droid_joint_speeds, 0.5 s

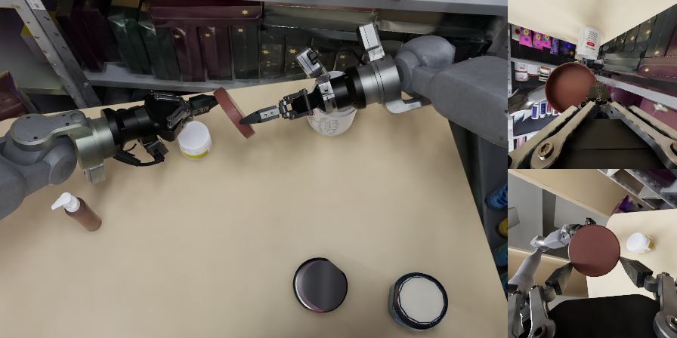R joints 31 74 -102 61 126 -27 -68, 468 148 182, -36 91 -19, 48 1 -88, 87. L joints 144 16 -77 -100 94 19 -31, 508 194 173, 55 -81 -23, 78 59 -20, 1. Camera 97 78 928, 36 5 -93, 14 -99 0

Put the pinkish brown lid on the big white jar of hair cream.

[0.00, 0.00, 0.00, 0.00, 0.00, 0.00, 0.00, 0.20, 0.00, -0.01, 0.00, -0.01, 0.02, -0.01, 0.02, 0.66]
